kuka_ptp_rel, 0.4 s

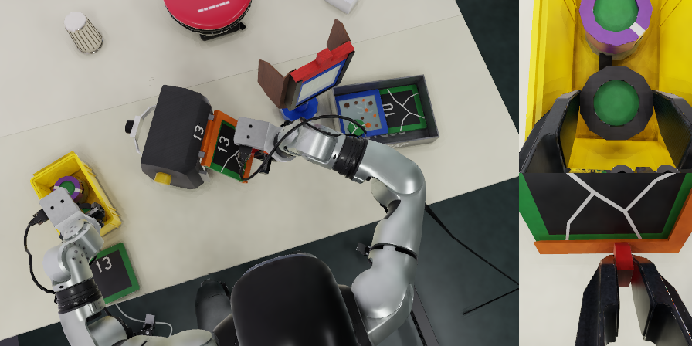R joints -76 -47 61 4 58 62 22, 326 -49 82, 24 43 -87, 88 -47 1, 10. L joints -26 54 4 11 -82 66 39, 306 322 52, 51 19 -84, 34 -94 -1, 54. Camera 81 20 955, 23 -7 -97, -28 -96 0

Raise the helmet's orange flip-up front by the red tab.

R: GRIP(0.0)
L: PTP_REL {A1 -0.08, A2 0.22, A3 0.74, A4 -0.52, A5 -1.11, A6 0.85, A7 1.12}
L: GRIP(12.6)
